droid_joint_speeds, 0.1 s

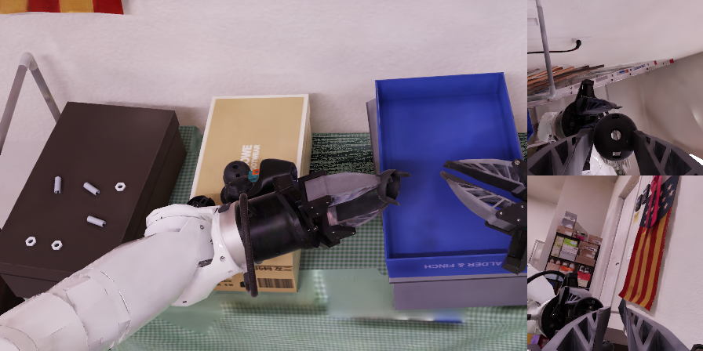R joints -10 -43 -8 -73 92 -41 49, 532 -38 269, 21 92 33, 92 -30 24, 15. L joints -5 -51 36 -71 -158 39 -64, 523 31 258, 17 -94 30, -16 28 95, 35. Camera -2 3 957, 61 18 -78, 11 -98 -14

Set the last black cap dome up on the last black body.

[0.17, 0.10, -0.12, -0.07, -0.15, 0.48, -0.03, 0.83, -0.35, 0.22, 0.17, -0.03, 0.33, 0.04, 0.35, 0.73]
